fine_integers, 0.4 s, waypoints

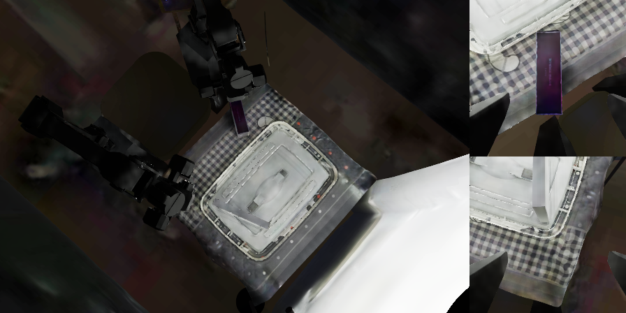R 328 -190 198, 41 13 -90, 28 -96 -1, 86. L 240 115 137, 34 -26 -90, -59 -80 1, 86. Camera 447 -122 1249, -8 10 -99, 76 66 0
32790,-18994,19827,-29630,-4224,-6643,8600,24007,11538,13668,27867,-9146,6259,8589

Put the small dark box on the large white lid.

32763,-18943,19801,-29630,-4262,-6612,8566,25627,11393,5684,27869,-9121,6244,8146
